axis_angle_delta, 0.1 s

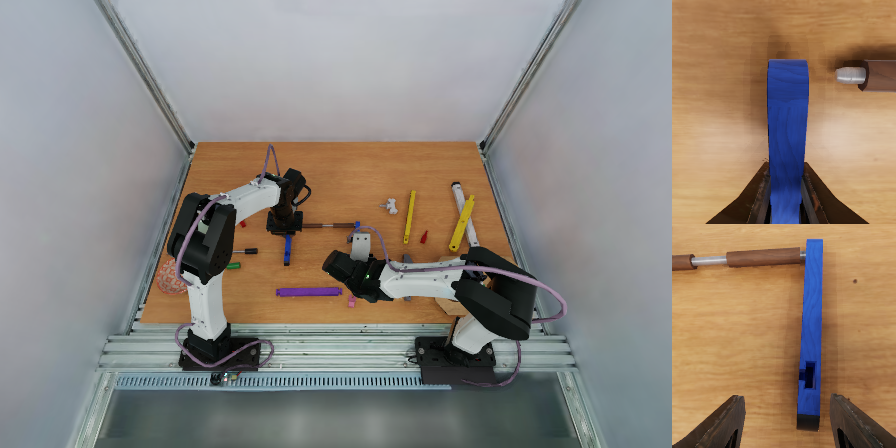R 249 -48 58, 70 6 -71, 1 -100 -6, 45. L 339 152 33, -1 0 -100, 0 -100 0, 14. Camera -107 4 858, 51 0 -86, 0 -100 0

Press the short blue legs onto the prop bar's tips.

right position: 0.5 -1.4 -0.3; rotation: -0.60 -0.01 -0.80 5.7; gripper: 4.4
left gripper: 0.0
